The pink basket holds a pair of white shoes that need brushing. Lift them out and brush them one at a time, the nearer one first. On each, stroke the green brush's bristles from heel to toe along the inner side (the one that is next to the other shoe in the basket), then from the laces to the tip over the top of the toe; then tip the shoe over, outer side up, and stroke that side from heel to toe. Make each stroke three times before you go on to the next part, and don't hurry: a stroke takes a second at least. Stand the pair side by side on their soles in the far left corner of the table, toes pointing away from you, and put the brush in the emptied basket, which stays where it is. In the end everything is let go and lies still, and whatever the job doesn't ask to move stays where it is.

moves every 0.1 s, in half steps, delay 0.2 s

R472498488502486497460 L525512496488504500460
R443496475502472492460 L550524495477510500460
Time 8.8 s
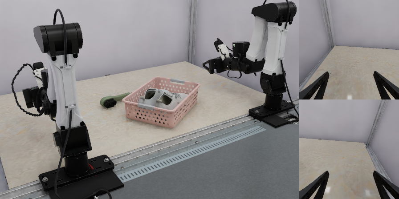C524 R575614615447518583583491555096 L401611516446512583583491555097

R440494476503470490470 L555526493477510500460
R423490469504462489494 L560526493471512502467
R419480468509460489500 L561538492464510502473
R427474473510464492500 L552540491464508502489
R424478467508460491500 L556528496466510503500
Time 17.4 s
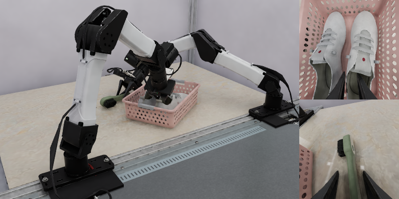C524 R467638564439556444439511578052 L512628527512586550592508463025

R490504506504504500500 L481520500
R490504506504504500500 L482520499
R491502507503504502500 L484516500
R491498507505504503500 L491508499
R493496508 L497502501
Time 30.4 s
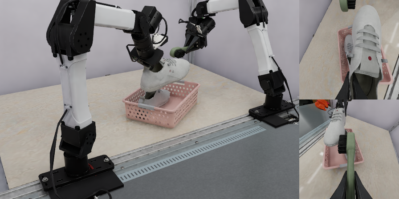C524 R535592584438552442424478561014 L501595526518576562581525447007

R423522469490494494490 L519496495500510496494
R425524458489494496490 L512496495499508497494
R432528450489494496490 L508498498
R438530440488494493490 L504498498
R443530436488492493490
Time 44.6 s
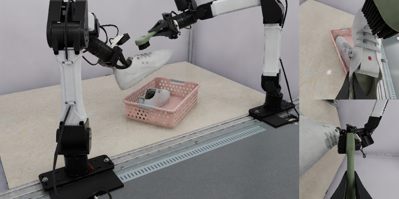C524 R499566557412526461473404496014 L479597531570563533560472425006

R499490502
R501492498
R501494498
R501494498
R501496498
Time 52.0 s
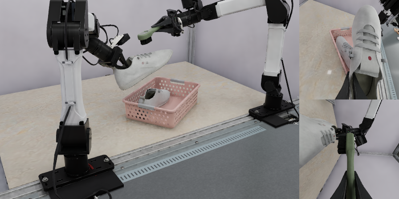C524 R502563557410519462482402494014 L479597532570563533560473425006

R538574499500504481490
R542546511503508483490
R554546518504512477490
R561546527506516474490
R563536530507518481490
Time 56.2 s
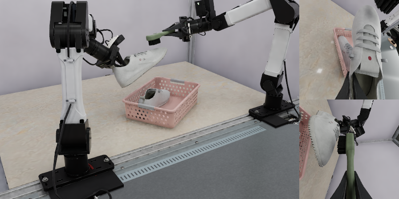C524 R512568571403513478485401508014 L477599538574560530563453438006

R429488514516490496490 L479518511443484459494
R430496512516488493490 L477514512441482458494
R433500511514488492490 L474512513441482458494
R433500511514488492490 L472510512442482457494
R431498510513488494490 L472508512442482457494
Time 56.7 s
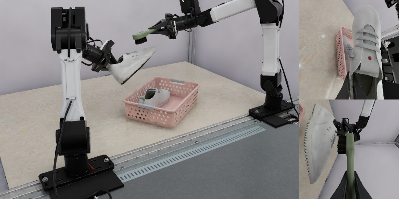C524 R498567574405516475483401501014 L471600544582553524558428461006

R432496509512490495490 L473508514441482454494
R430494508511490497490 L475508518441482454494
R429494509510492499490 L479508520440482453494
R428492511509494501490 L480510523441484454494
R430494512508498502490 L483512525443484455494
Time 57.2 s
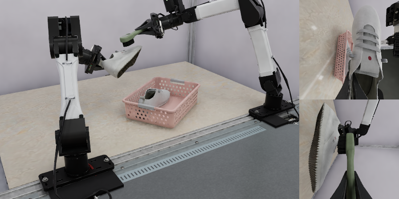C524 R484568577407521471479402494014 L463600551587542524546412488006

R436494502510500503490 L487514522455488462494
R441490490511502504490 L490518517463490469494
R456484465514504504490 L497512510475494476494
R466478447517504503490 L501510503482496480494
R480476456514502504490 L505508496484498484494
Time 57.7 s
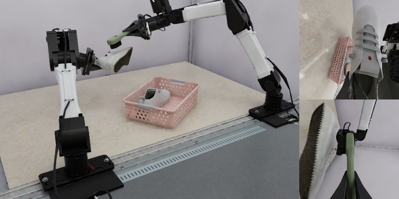C524 R471570578407523471479403491014 L458602559591534524532406509006

R487474460512502503490 L506508494488500486494
R495470469511500504490 L506508494488500486494
R497468470511500504490 L506510494488500486494
R501466475510500506490 L507512492488500486494
R501464470509498505490 L507514492488500486494
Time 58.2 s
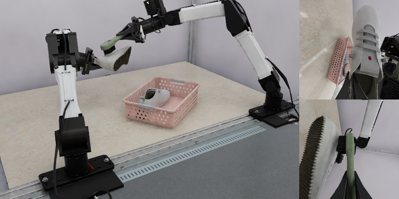C524 R466572569408526472477404486014 L458601560591532525531405511006

R503462472508498507490 L504512493490500489494
R505462475508498507490 L503508495492500493494
R507460476508498507490 L502502497
R507458476508498507490
R506456474507498509490
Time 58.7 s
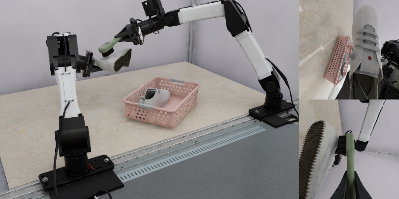C524 R465573565408528473476404484014 L458603559593529523525405517006

R509454477507498509490
R510452483507498509490
R511448490506498510490
R511446493506498510490
R511446493506498510490
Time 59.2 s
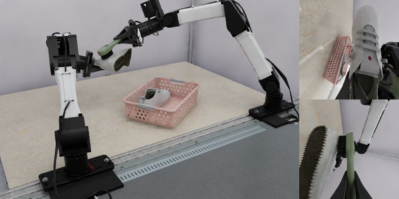C524 R464575563408529472475405483014 L459603559593528523525405517006

R513446494506498510490
R511450493506498510490
R509458493505498508490
R505478496
hold
R496510500
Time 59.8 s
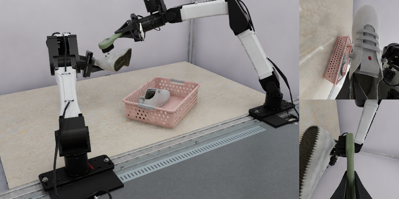C524 R466567562407526473479404481014 L459603559593528523525405517006

R496508500
R496508500
R496506500
R496504500
R496504500
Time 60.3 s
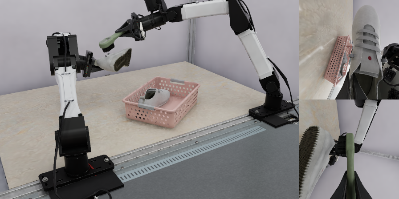C524 R467567562407526473479404480014 L459603559593528523525405517006

R496506500
R496508500
R496512500
R496512500
R497512501
R497510501
R497506501
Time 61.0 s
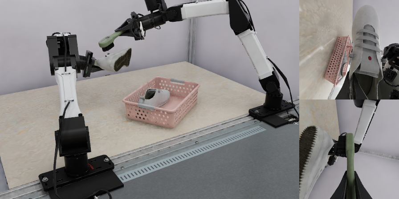C524 R466567562407526473479404480014 L459603559593528523525404516006

hold
hold
hold
hold
hold
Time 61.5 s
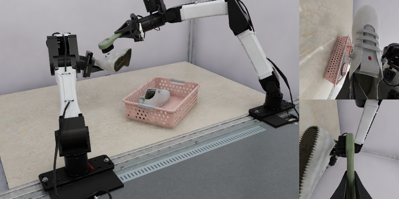C524 R466568562408526472479404480014 L459603559593528523525405517006

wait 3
R504528505499500497490
R508558510499502495490
R511586516498502492490
R516590540491500488490
R519566562486500489490
R521558575482500487490 L500494500
R526564594482504483490 L501492498
R530570603483506481490 L501490498
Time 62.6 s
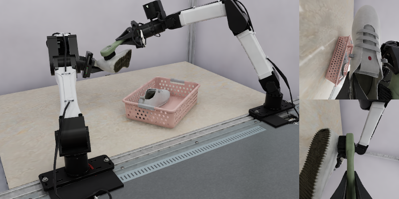C524 R467576563409527468478404483014 L458604559593530523526405516006

R533572598485508477490 L501490498
R536572600490506478490 L503488499
R538568597493504480490 L503488499500500493494
R536564584497502482490 L503488499501500494494
R539558588495500485490 L502488501503500495494
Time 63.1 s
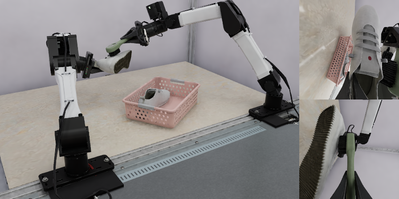C524 R471578582409526467477403490014 L458605559592531522528405517006

R540554593493500489490 L500488504505500496494
R537552587491500492490 L500490504506500497494
R537554591483500497490 L499492506506500497494
R538556592476500502490 L499500506
R530554578477498503490 L500502504
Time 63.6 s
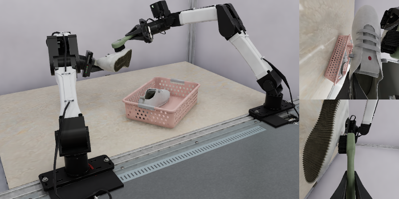C524 R475578595409523466480403490014 L459603558593530522526405518006

R533556582473496507490 L499504506
R534556585471494510490 L499506506
R531554574473494510490 L497506505
R533562578470496503490 L497508505
R534566576469498498490 L497506505
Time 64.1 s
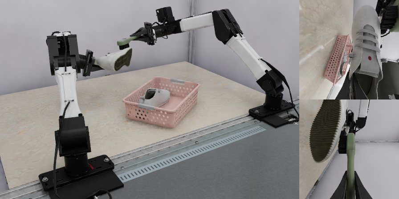C524 R479582610408511462489401500014 L459602558593529522525405518006

R531560565470496496490 L497506505
R524510546476498493490 L498506503
R517456526483498490490 L496508502
R501412482498500492490 L496508502
R488394449508504495490 L498512499497500505494
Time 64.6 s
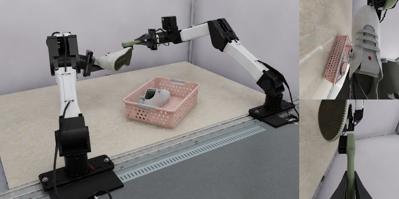C524 R483588623408503461491401512014 L459601559594526523523404514006

R483426427510508492490 L503518495491502507494
R476432411514512492490 L507520492490502506494
R475434409517514494490 L507520492490502506494
R478446415520514493490 L507520492490502506494
R482462424520516493490 L507520492490502506494
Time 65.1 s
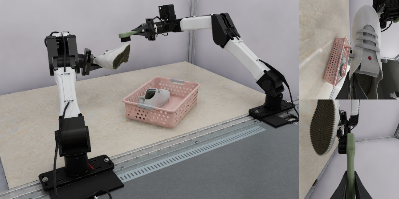C524 R479576613408507460490401507014 L457600560594525525522403512006

R484478428517518491490 L504518493490502506494
R490490446512516491490 L502516492491500504494
R490486443514516492490 L501512494492500502494
R491480441516516493490 L502508497
R491478429517516491490 L501492503
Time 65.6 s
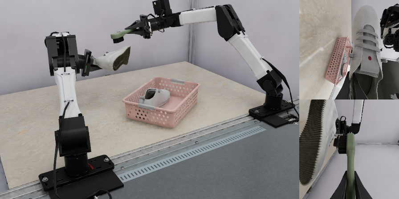C524 R473571595408513464487401498014 L457603559593528524524404516006

R494472439516514493490 L501488503
R495470434516512493490 L501488503
R496474435516514493490 L501488503
R495480430517516491490 L501488503
R500482444515514495490 L501488503
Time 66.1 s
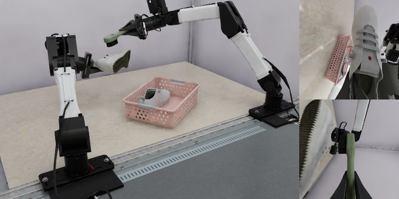C524 R468570581408519467483402490014 L457604558593529523525405518006

R499486439517512499490 L501488503
R501492440517510503490 L501488503
R498494436519510507490 L501490503
R506510466514508504490 L502490501
R514524492507506500490 L502492501
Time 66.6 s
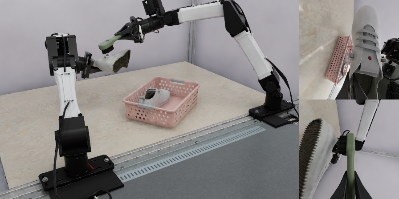C524 R465573564408526470478404484014 L457604559593529524525405517006

R524530519502506497490 L502494501
R530530555495506492490 L503492499
R535540579488506486490 L503492499
R535546590485506482490 L501492498
R536554600483508481490 L497492498
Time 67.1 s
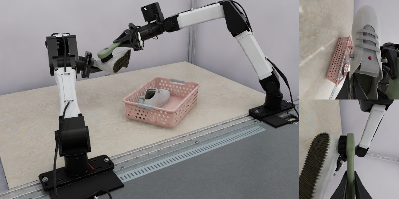C524 R465577560409526468479404482014 L458604559593529524526405516006

R535564602483506478490 L497490498
R533570587484504476490 L499490497
R536568589490502478490 L501490498
R540566589493502480490 L501490498
R539564583497502482490 L501488498
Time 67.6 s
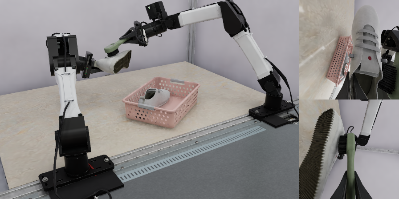C524 R469578577409525467477403489014 L458605559592530523527405516006

R540560589495500485490 L503490499
R539556595493500489490 L502490501
R535556586491500492490 L502492501
R537554591483500497490 L500494500
R537552591477498503490 L499494502
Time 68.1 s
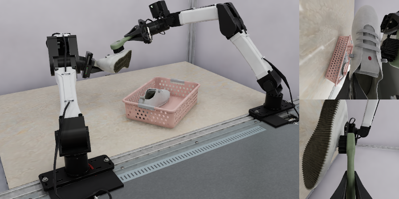C524 R474578592409524466478403489014 L458604559593529523526405518006

R530548578476498505490 L497494501
R531550581473496510490 L497496501
R533546582470494512490 L496496502
R529542568472494512490 L496498502
R531552574471496506490 L496500502
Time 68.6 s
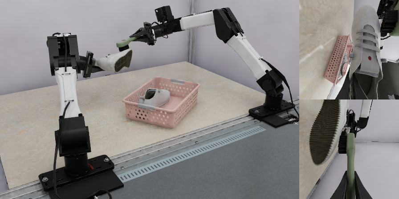C524 R478582607408514463485401498014 L459603558593529522525405518006

R533556573470496499490 L496500502
R531554565472496497490 L496500502
R524506546478498494490 L495504501
R517454526485500491490 L495508501
R500410484497502494490 L495510501
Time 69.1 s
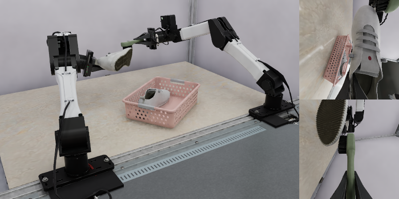C524 R482589621408504461491401510014 L459602558593528523525405517006

R487392451508506495490 L496514500
R483424427510508492490 L502520497491500504494
R475430413516512493490 L505522496491502504494
R475434409520512493490 L505522496491502504494
R478450415520514493490 L504518498491502504494
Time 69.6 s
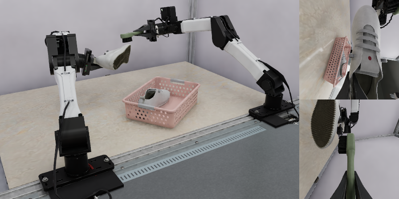C524 R481577617408505461490401509014 L458601559593526525523404513006

R482466424518516492490 L504516498491502504494
R484482428515518490490 L504516498494502503494
R489488447512516491490 L503522499494500503494
R490484443514516492490 L500528500494500503494
R492478439516516493490 L500526500494500503494
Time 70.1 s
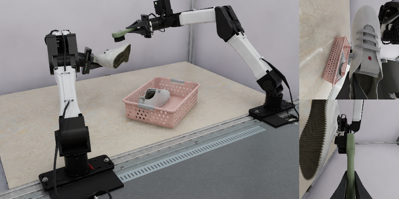C524 R474571598408512463488401499014 L458599559593526525524404513006

R492478428517516491490 L499516502
R495472437516514493490 L499512502
R495470434516512493490 L499510502
R495474437516514493490 L499508502
R495482430516516493490 L500504500
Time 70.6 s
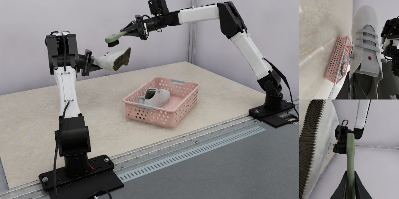C524 R468570582408518466484402491014 L458602559593529524526405516006

R499484446515514495490
R499486439517512499490
R499488439519510504490
R498492436519510507490
R507510465512508503490
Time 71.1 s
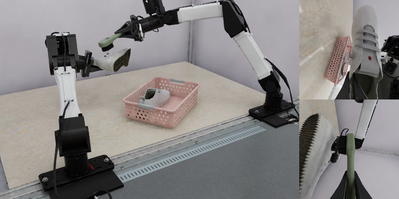C524 R465571568408524469480403485014 L458603559593529524526405516006

R516524493507506500490
R524532519503506495490
R531534553496506491490 L502496501
R537542580488506486490 L502492501
R538546590483506481490 L502490501
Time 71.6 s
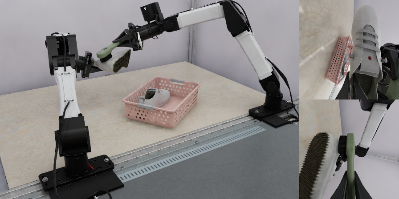C524 R464577559409526469479404482014 L457604559593530524526405516006

R539556600484506479490 L501488498
R536564600485506477490 L503488499
R533570587485504477490 L503486499
R535568586489502479490 L503486499
R539566588493500480490 L503486499
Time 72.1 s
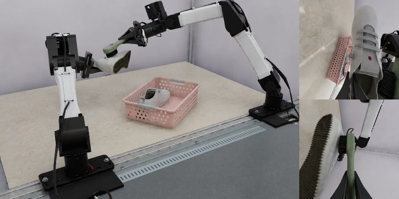C524 R469577574409525468477403488014 L457605559592531523527405516006

R539564583497500482490 L502486501501500494494
R539558591495500485490 L502486501
R540556593492502490490 L502486501
R535554586491502492490 L501488503506500497495
R535554590483500497490 L500492504507500500494
